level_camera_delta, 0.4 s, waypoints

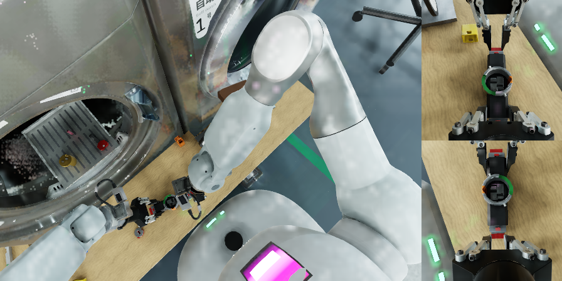R -64 913 96, -16 99 -6, -39 0 92, 24. L -182 920 46, 47 86 19, 39 -1 -92, 36. Camera 1180, 0 95 31, 100 0 0

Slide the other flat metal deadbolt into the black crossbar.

R495500498500500500484 L500500499500500500484
